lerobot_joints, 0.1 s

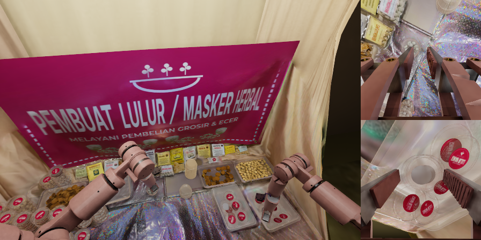R joints -77 71 75 -86 20 91 -35, 401 -385 17, 4 -15 -99, 88 -46 11, 68. L joints -107 -123 120 -83 18 95 7, 459 121 130, 22 -10 -97, -80 -59 -12, 22. Torso joints 216. Base. Camera 57 1 833, 77 0 -63, 1 -100 0
{"right_j1.pos": -77.4, "right_j2.pos": 71.3, "right_j3.pos": 75.1, "right_j4.pos": -85.5, "right_j5.pos": 20.3, "right_j6.pos": 91.1, "right_j7.pos": -35.5, "right_grip.pos": 84, "left_j1.pos": -107.5, "left_j2.pos": -122.7, "left_j3.pos": 120.1, "left_j4.pos": -83.1, "left_j5.pos": 18.2, "left_j6.pos": 95.3, "left_j7.pos": 7.3, "left_grip.pos": 27, "t1.pos": 216.0, "forward.pos": 0.0, "left.pos": 0.0, "turn_left.pos": 0.0}

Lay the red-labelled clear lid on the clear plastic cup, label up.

{"right_j1.pos": -77.4, "right_j2.pos": 71.4, "right_j3.pos": 75.1, "right_j4.pos": -85.5, "right_j5.pos": 20.3, "right_j6.pos": 91.1, "right_j7.pos": -35.5, "right_grip.pos": 78, "left_j1.pos": -107.5, "left_j2.pos": -122.7, "left_j3.pos": 120.1, "left_j4.pos": -83.1, "left_j5.pos": 18.2, "left_j6.pos": 95.3, "left_j7.pos": 7.3, "left_grip.pos": 77, "t1.pos": 216.0, "forward.pos": 0.0, "left.pos": 0.0, "turn_left.pos": 0.0}
